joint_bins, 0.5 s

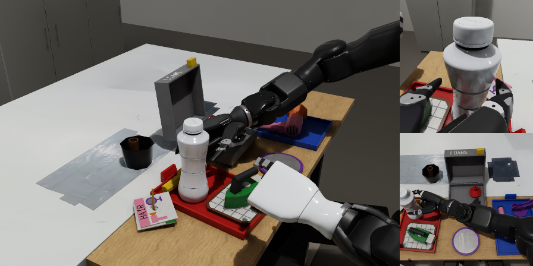R joints -69 -1 83 38 52 -3 -9, 454 248 106, -17 95 -27, 98 18 1, 73, tips 22 50 204, 19 141 201, 3 68 134, -20 76 137, -43 84 138. L joints 28 47 -3 -37 17 1 20, 274 278 138, 57 -75 -34, 76 33 56, 58, tips 4 76 186, 9 154 181, 20 97 133, 42 104 129, 65 111 125. Camera 57 906 578, 45 -76 -48, -86 -51 1

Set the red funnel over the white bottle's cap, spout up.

118 93 122 81 138 148 124 208 128 128 128 128 128 128 128 128 128 128 128 128 128 128 128 128 128 128 128 128 128 128 179 128 128 128 128 128 128 128 128 128 128 128 128 128 128 128
